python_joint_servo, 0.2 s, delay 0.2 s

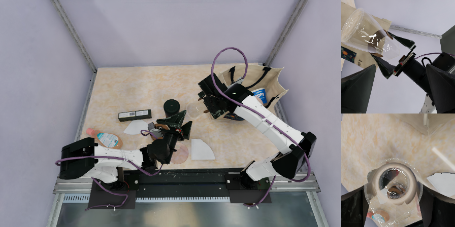R joints 41 81 85 -65 28 92, 292 -121 244, 62 -8 -78, -69 -54 -48, 76. L joints -78 76 30 53 -59 -101, 204 -18 268, 95 -32 5, 5 29 96, 87. Camera -172 16 942, 51 4 -86, 0 -100 -4
right.servo_j([0.716, 1.421, 1.488, -1.136, 0.495, 1.611])
right.gripper.move(0.076)
left.servo_j([-1.360, 1.329, 0.526, 0.920, -1.028, -1.756])
left.gripper.move(0.087)

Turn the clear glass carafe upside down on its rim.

right.servo_j([0.667, 1.266, 1.357, -0.914, 0.277, 1.684])
right.gripper.move(0.035)
left.servo_j([-1.322, 1.352, 0.564, 0.903, -0.973, -1.773])
